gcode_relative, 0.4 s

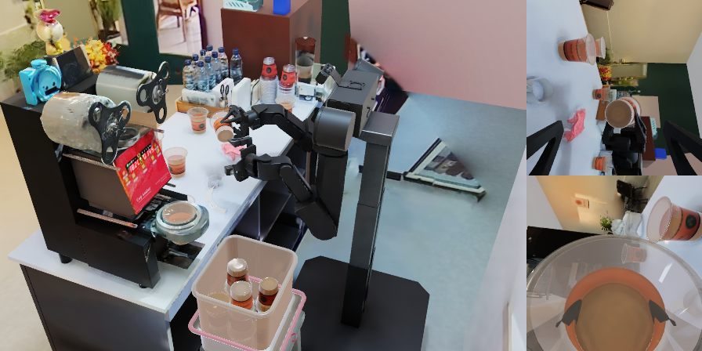R 462 46 198, 61 79 -10, 5 -16 -99, 64. L 354 204 202, 91 -40 -12, 8 -11 99, 99. Camera -297 1525 1118, 31 -76 -56, -93 -38 0

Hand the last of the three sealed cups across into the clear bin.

T1 G91 G1 X-17.6 Y29.4 Z7.8 A5.9 B2.3 C1.3 S23.3
T2 G91 G1 X23.2 Y-40.8 Z9.1 A-4.3 B-3.8 C-0.2 S100.0
